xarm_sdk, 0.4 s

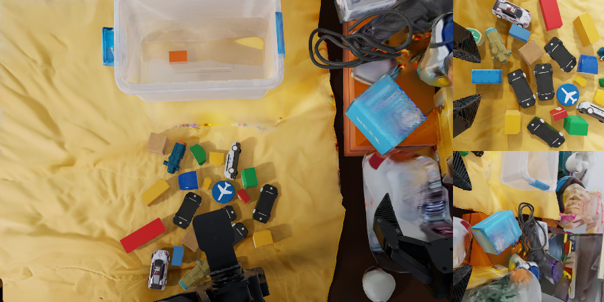R 272 -228 220, 81 11 -58, 14 -99 1, 95. L 137 28 52, 14 3 -99, 26 -96 1, 45. Camera 171 34 986, 19 0 -98, -2 -100 0
right.set_servo_cartesian([272.2, -228.3, 220.4, 179.2, -54.5, 8.5])
right.set_gripper_position(850)
left.set_servo_cartesian([137.2, 28.1, 52.5, 179.5, -8.2, 15.4])
left.set_gripper_position(405)

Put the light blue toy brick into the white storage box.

left.set_servo_cartesian([137.3, 31.4, 20.5, 179.8, -8.1, 15.4])
left.set_gripper_position(413)
